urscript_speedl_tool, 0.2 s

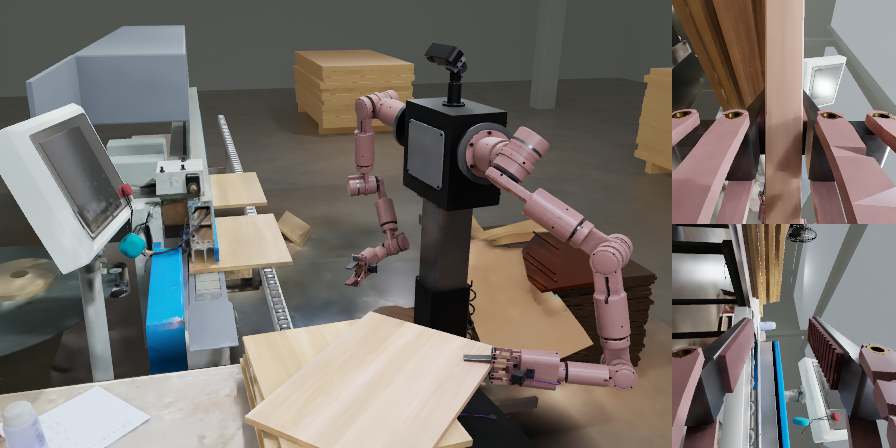R 43 857 1865, -40 -11 -91, 5 -99 9, 44. L 303 793 1253, -98 0 17, 0 -100 0, 15. Camera 923, 0 34 94, 100 0 0

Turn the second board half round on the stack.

speedl(in_tool([0.000, 0.000, 0.000, 0.00, 0.00, 0.00]), a=5) # right
rq_move(115) # right
speedl(in_tool([-0.003, -0.003, 0.002, 0.00, 0.00, 0.00]), a=5) # left
rq_move(115) # left
